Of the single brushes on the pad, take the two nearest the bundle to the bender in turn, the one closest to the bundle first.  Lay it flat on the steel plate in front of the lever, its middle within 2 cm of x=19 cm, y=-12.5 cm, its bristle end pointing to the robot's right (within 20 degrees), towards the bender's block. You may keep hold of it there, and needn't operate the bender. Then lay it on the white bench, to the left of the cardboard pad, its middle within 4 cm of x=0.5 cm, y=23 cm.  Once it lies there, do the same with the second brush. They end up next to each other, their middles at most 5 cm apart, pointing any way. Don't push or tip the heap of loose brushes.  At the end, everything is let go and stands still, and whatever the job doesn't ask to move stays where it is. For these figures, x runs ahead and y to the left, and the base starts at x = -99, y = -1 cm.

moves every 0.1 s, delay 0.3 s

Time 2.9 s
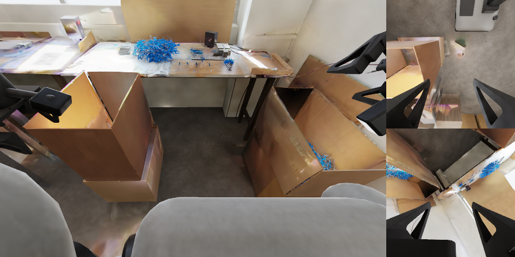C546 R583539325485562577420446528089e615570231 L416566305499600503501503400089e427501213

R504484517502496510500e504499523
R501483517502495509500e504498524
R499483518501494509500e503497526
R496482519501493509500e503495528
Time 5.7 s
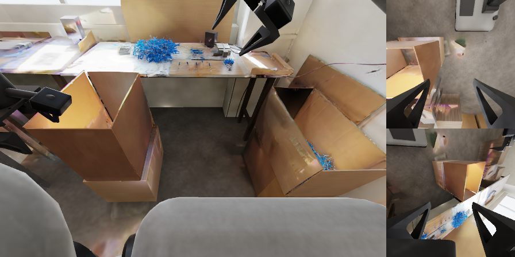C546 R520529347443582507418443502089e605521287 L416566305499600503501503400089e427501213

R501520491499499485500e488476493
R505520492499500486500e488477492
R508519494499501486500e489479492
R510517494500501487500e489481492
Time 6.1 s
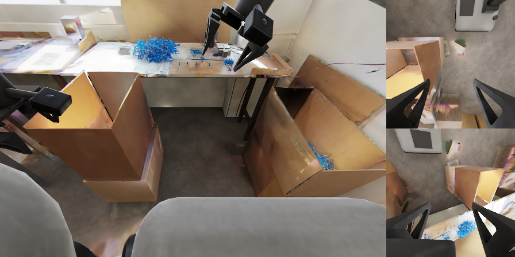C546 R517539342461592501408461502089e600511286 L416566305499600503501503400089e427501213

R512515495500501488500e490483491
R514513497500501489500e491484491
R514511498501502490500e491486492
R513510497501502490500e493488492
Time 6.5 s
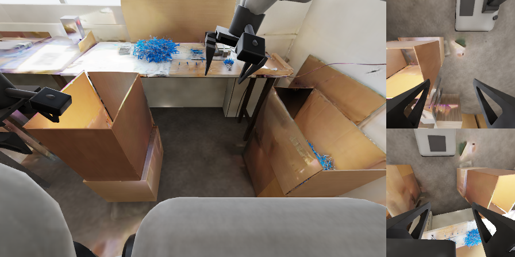C546 R521547339479598499402479504089e596503283 L416566305499600503501503400089e427501213

R512508498501501492500e493490494
R511506499500501493500e494492495
R510504500500502494500e495494496
R506503500500501496500e497495497
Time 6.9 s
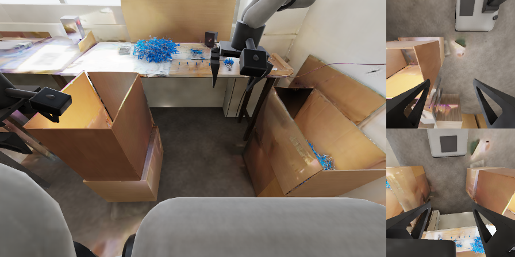C546 R527553337493600499400493505089e593498279 L416566305499600503501503400089e427501213

R504502500e498497498
R502501500e499499499
hold
hold
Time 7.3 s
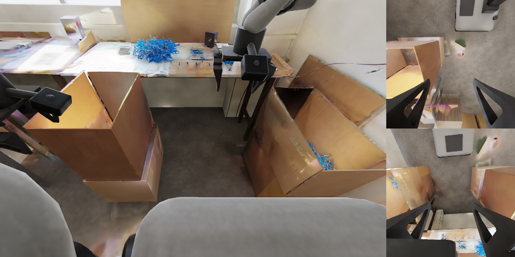C546 R530554337499600499400499507089e591496278 L416566305499600503501503400089e427501213

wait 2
B505499501
B510499502
B514498503
B518497503
B519497502
B519496502
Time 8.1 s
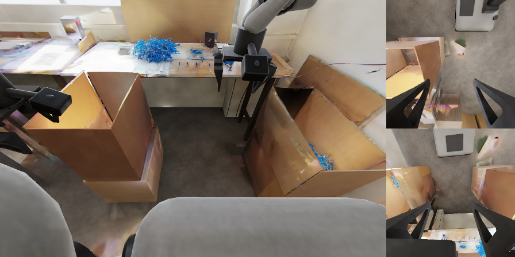C546 R531552338499600499400499509089e592493278 L416564306499600503500503400089e427498214

B519496503
B519496503
B519496503
B519496503
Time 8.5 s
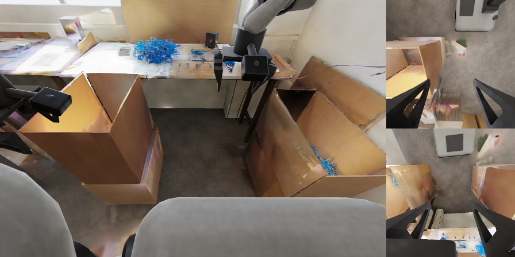C547 R529554338499600499400500507089e591495278 L415565305499600503502503400089e427500213

B519496502
B519496502
B519496503
B519496503
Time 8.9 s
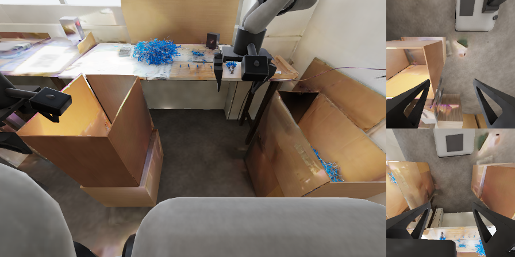C546 R526553335499600499400500509089e587494275 L412564304499600503500503400089e422499212

B519496503
B519496503
B519497503
B519497503
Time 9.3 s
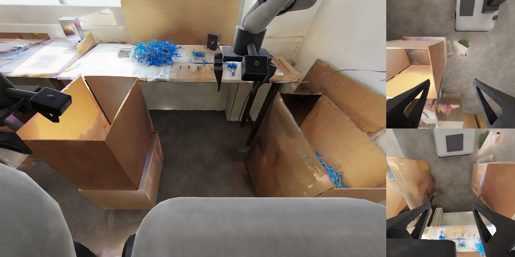C546 R531553338499600499400500507089e592494279 L417564305499600503502503400089e429499214

B519497502
B519496502
B519496503
B519496503
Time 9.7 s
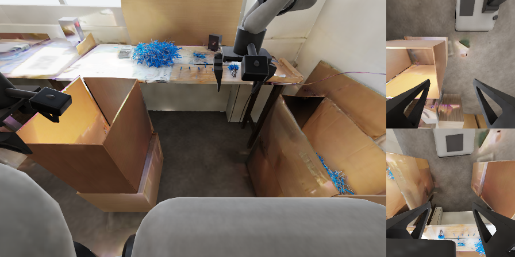C546 R527555339499600499400500508089e588495279 L413566306499600503501503400089e424501215

B519496503
B519496503
B519496503
B519496503
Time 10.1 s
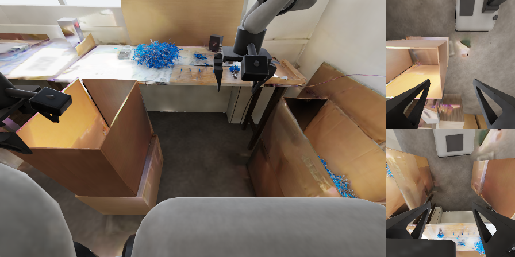C547 R528555336499600499400500506089e590496278 L414566302499600503503503400089e427501211

B519496502
B519496502
B519496502
B519496503
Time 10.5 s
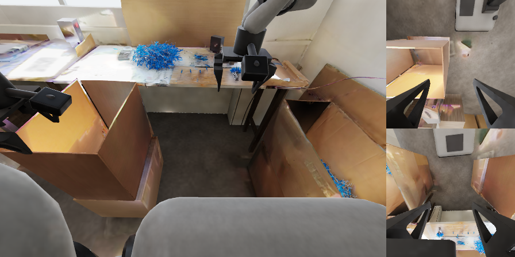C546 R529553339499600499400500508089e590494279 L415564306499600503501503400089e427499215

B519496503
B519496503
B519496503
B519496503
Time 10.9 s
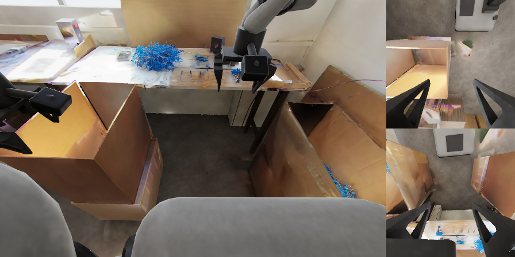C546 R530555336499600499400500508089e591495276 L416566303499600503501503400089e427501212

B519496503
B519496503
B519496503
B519496502
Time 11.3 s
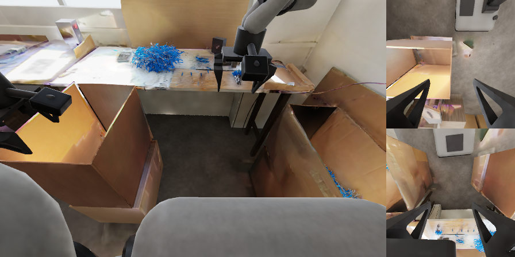C546 R530555337499600499400500507089e591496277 L416567304499600503502503400089e427502212

B519496502
B519496503
B519497503
B519497503
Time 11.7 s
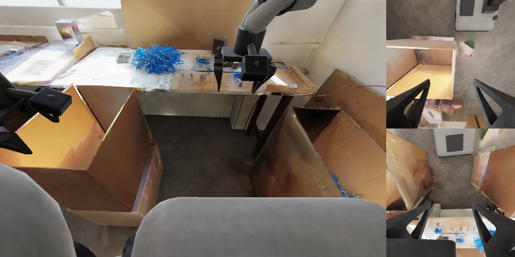C546 R529554337499600499400500507089e591494278 L415565305499600503502503400089e427500213

B519496503
B519496503
B519496503
B519496502
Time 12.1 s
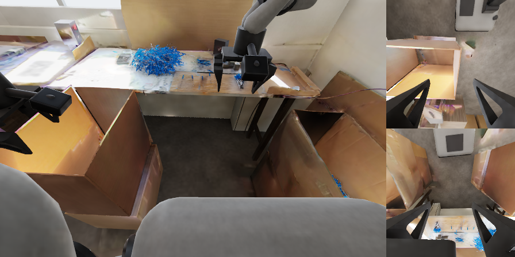C547 R535559337499600499400500509089e595499277 L420570306499600503500503400089e431505215

B518496502
B518496503
B518496503
B519496503
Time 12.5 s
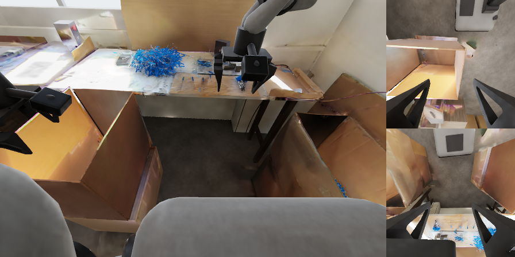C546 R531554338499600499400500507089e592495278 L416565305499600503502503400089e428500214

B519496503
B519496503
B519496502
B519496502
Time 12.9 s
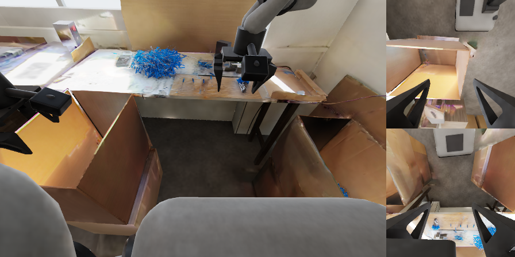C546 R530558340499600499400500507089e592499281 L416569307499600503502503400089e428504215

B519496503
B519496503
B519496503
B519496503
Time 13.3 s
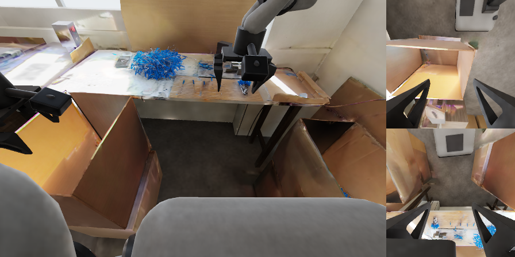C546 R529555338499600499400500507089e590496279 L415566304499600503502503400089e427501213

B519496503
B519496503
B519497502
B519497502
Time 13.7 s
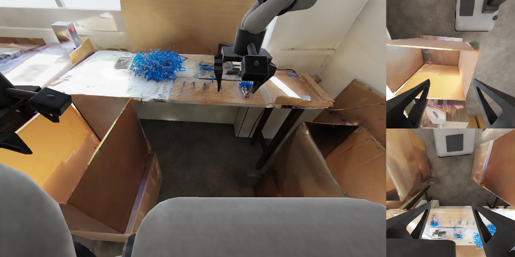C546 R526554340499600499400500507089e588495280 L412565307499600503502503400089e424500215

B519496503
B519496503
B519496503
B519496503
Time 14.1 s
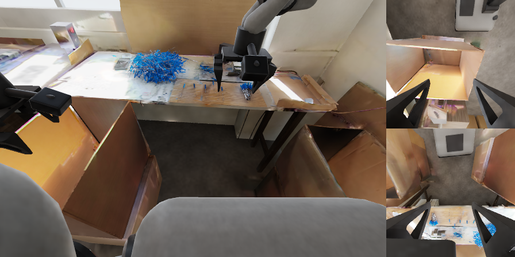C546 R532554337499600499400500510089e592494276 L417565307499600503499503400089e426500215

B519496503
B519496503
B519496502
B519496502
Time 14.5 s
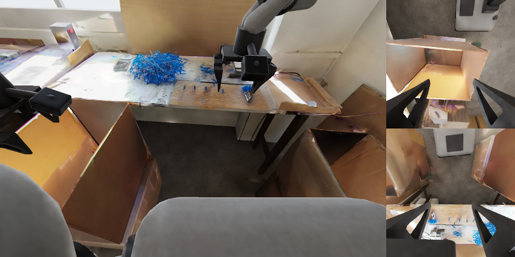C546 R529554338499600499400500509089e590495278 L415566307499600503500503400089e425501215

B519496503
B519496503
B519496503
B519496503
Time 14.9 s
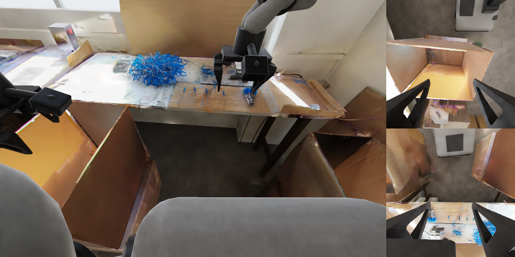C546 R529554338499600499400500508089e590495278 L415565306499600503501503400089e426500215

B519496502
B519496503
B518496503
B518496503
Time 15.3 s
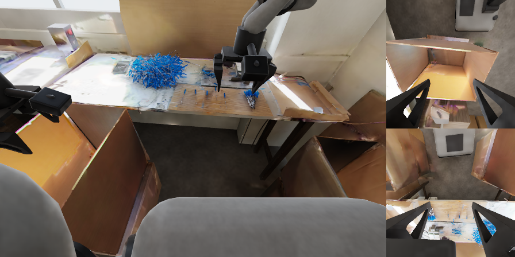C546 R529556335499600499400500507089e590496276 L415567302499600503502503400089e427502211

B518496502
B519496503
B519496503
B519496503
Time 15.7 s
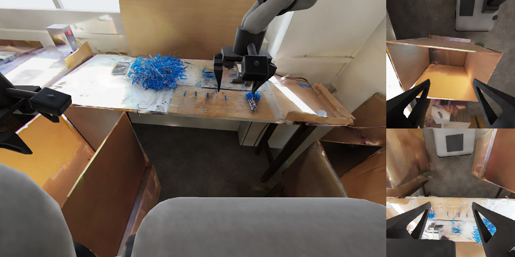C546 R531552336500600499400500506089e593493277 L417564302499600503503503400089e430499210

B519496503
B519497502
B519497502
B519496503
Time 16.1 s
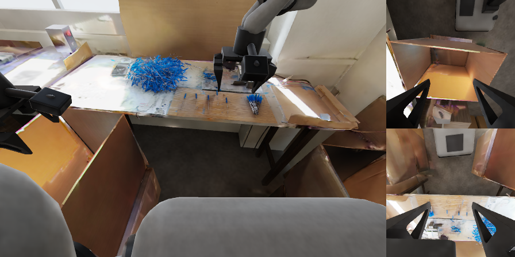C546 R529555337499600499400500508089e590496278 L414566305499600503501503400089e426501214

B519496503
B519496503
B519496503
B519496503
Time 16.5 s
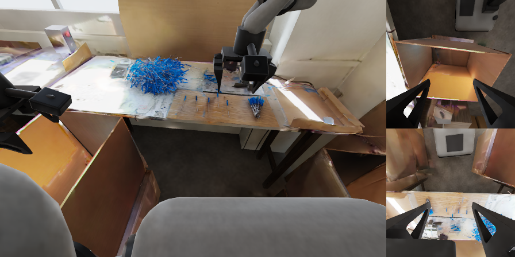C546 R529553338499600499400500508089e590494279 L415564306499600503501503400089e426499215

B519496502
B519496502
B519496503
B519496503
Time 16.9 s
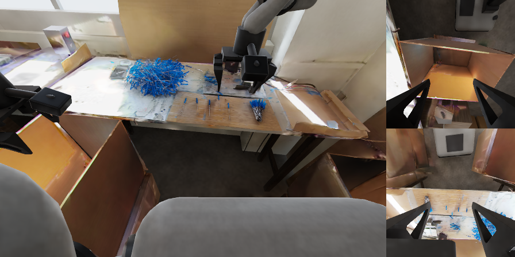C546 R529555337499600499400500507089e590496278 L415566304499600503502503400089e427501213

B519496503
B519496503
B519496502
B518496502
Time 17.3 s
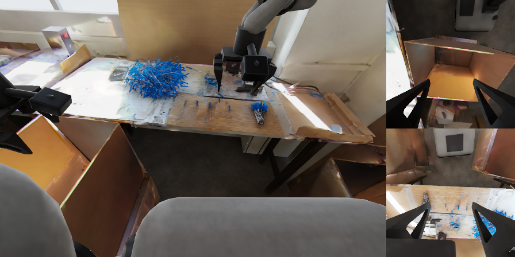C547 R530554336499600499400500507089e591494276 L416565303499600503501503400089e428500212

B518497503
B518497503
B519497503
B519496503
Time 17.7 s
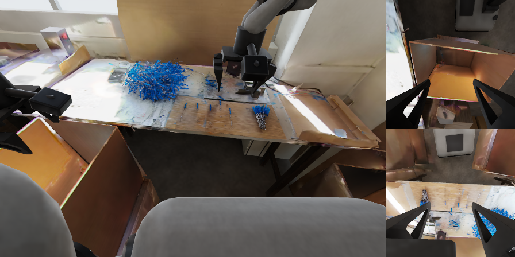C546 R528554337499600499400500508089e589494277 L414565305499600503501503400089e425500213

B519497503
B519497503
B519497503
B519497502
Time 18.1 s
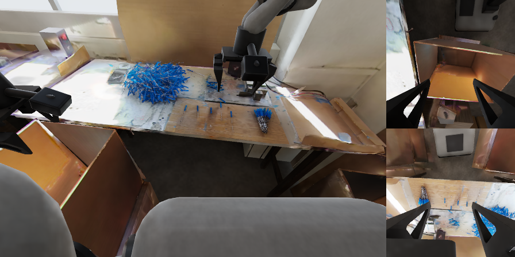C546 R526557336499600499400500507089e588498277 L412568303499600503501503400089e424503212

B519497502
B519497503
B519497503
B519497503
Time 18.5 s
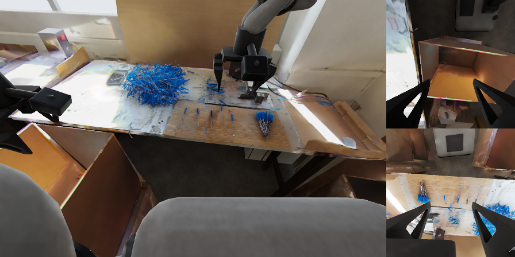C547 R529555337500600499400500507089e591495278 L415566304499600503502503400089e428501212

B519497503
B514498502
B509499501
hold
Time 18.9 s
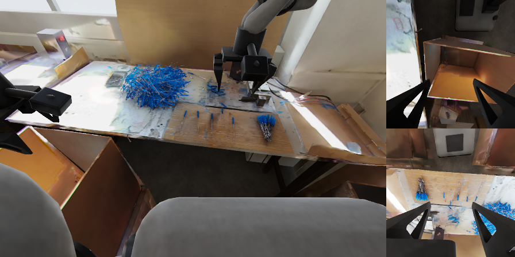C546 R530553337499600499400500508089e590493277 L415564305499600503501503400089e426499213

hold
hold
hold
R502512502500501500495
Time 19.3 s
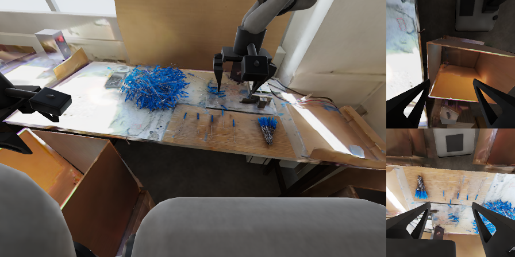C546 R530553338500600499400500508089e591494278 L416564306499600503501503400089e427499214

R505525504500501500495
R511542507500502500460
R514552509499502500463
R517559511499503501464
R518561513499504501484
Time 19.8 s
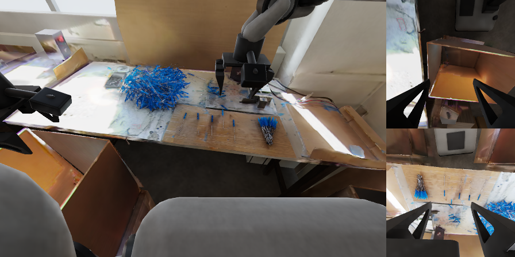C546 R532559340501600501400501508077e592495280 L416564306499600503501503400089e427499214

R516557511499503501500
R513551510500503501500
R507542506
R504536504
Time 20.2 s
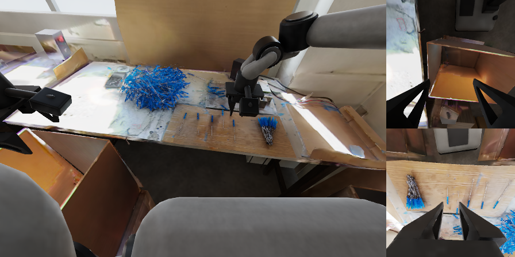C546 R538581344501600500401501511033e594503284 L416564306499600503501503400089e427499214

R501526502
R500519501
R499511501
R500508501
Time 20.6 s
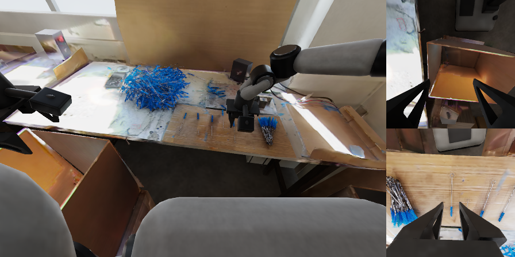C546 R542597346500600500401500513033e595511288 L416564306499600503501503400089e427499214

R500506501
R500506501
R500505501
R500505501
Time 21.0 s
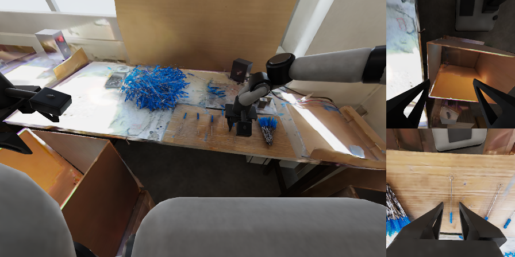C546 R541601346500600500401500513033e595513290 L416564306499600503501503400089e427499214

R500505501
R500505501
R500505501
R500505501
R500505501
R500505501
R500505501
R500505501
R500505501
R500505501
R500505501
R500505501500501500466
R500505501500501500466
R502505500499501499481
R506504501
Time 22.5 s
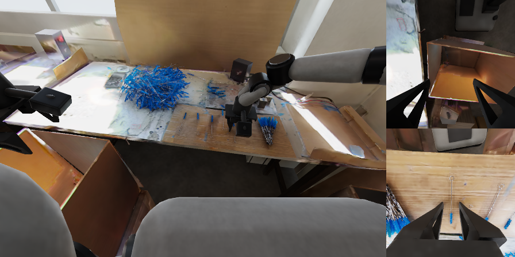C546 R541602346500600500401500513026e595513290 L416564306499600503501503400089e427499214

R505504500
R504504500
R504496500
R505488500
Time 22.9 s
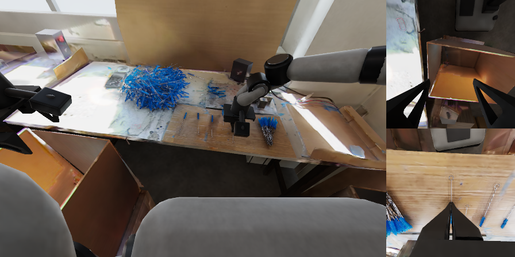C546 R540602347499600500401499513000e594513290 L416564306499600503501503400089e427499214

R504476501
R503467502
R503474502
R501482503
